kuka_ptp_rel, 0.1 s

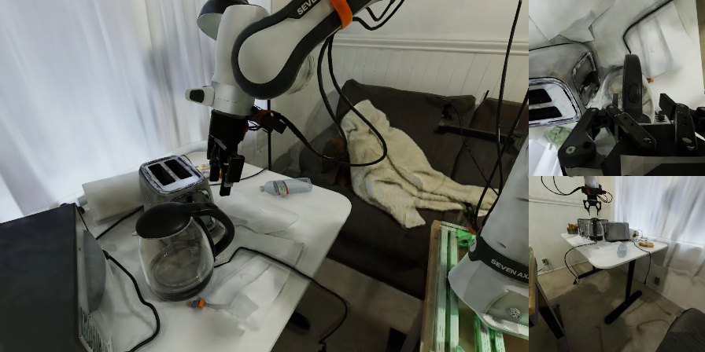R joints -9 7 27 -124 9 141 -50, 562 200 240, 11 21 -97, -87 49 1, 65. Camera 223 560 552, 45 -73 -51, -85 -52 0

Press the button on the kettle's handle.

GRIP(66.2)
